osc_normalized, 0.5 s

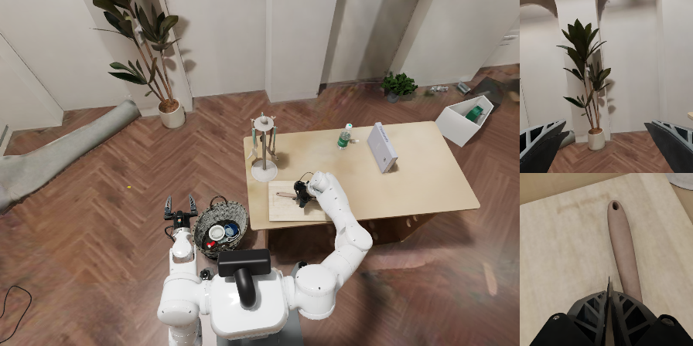R 518 -237 25, 16 38 -91, 92 -39 0, 0. L 491 317 179, 99 12 4, 12 -99 -11, 79. Camera -145 -42 1377, 53 -1 -85, -5 -100 -2

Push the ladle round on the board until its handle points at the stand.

[0.299, -0.094, 0.028, 0.069, -0.039, -0.313, 1.00, 0.000, 0.000, 0.000, 0.000, 0.000, 0.000, -1.00]
